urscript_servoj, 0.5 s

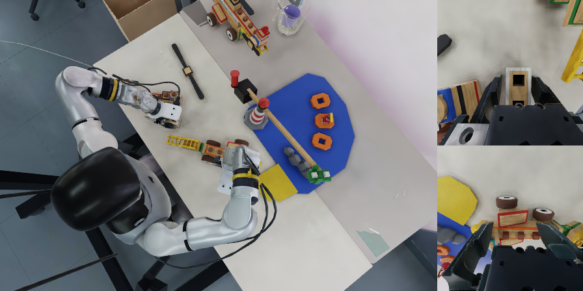R joints -107 -47 101 11 -38 -71 29, 261 -92 94, -1 1 -100, -59 81 1, 75. L joints -58 91 -88 -27 -64 21 -10, 213 163 19, 28 -41 -87, -82 -57 0, 43. Camera 177 -135 900, 11 15 -98, 78 -63 0
servoj([-1.8606, -0.8129, 1.7692, 0.2000, -0.6634, -1.2457, 0.5093]) # right
rq_move(23) # right
servoj([-1.0123, 1.5915, -1.5424, -0.4697, -1.1173, 0.3689, -0.1809]) # left
rq_move(122) # left

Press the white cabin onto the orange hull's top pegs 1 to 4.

servoj([-1.8910, -0.8154, 1.7853, 0.2152, -0.6196, -1.2743, 0.5203]) # right
rq_move(20) # right
servoj([-1.0126, 1.5908, -1.5425, -0.4730, -1.1223, 0.3655, -0.1787]) # left
rq_move(119) # left
